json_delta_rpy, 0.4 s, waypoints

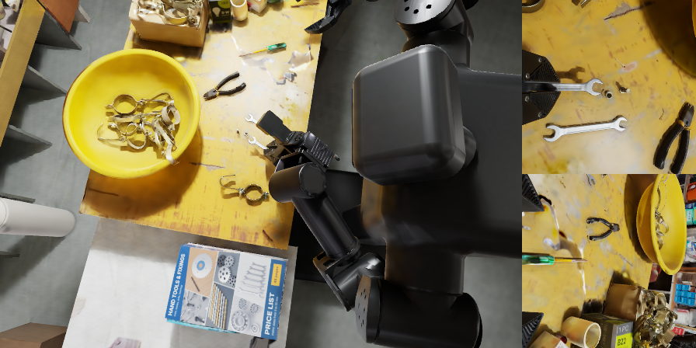R 227 -507 129, 76 33 -57, 40 -92 0, 103. L 247 -117 50, 41 -19 -89, -44 -90 -1, 9. Camera 230 165 1047, 3 -20 -98, -99 -15 0

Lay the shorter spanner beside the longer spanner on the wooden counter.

{"right": {"position": {"x": -0.1, "y": -0.2, "z": -0.1}}, "left": {"position": {"x": -6.8, "y": -17.4, "z": -13.7}, "rotation": {"roll": 0.4, "pitch": 0.3, "yaw": 1.8}, "grip": 0.00}}
